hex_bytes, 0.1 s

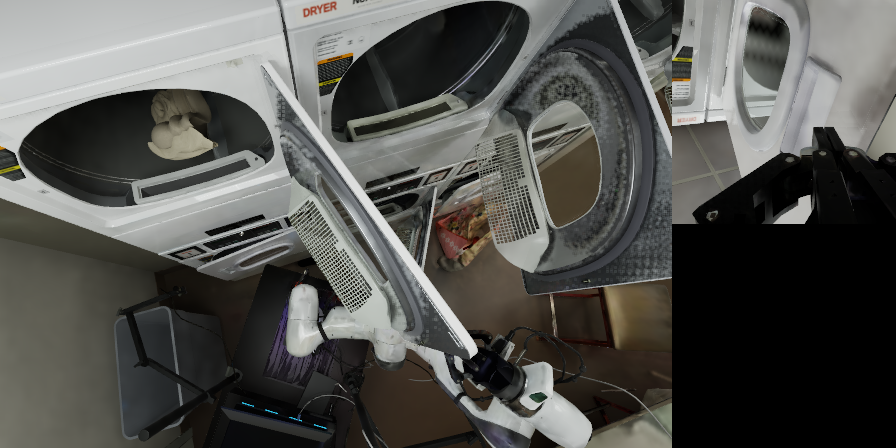R 225 707 -45, -81 -11 58, -59 22 -78, 0. Camera 2376, 0 96 27, 100 0 0

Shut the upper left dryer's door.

8038058007F57FE803FEB
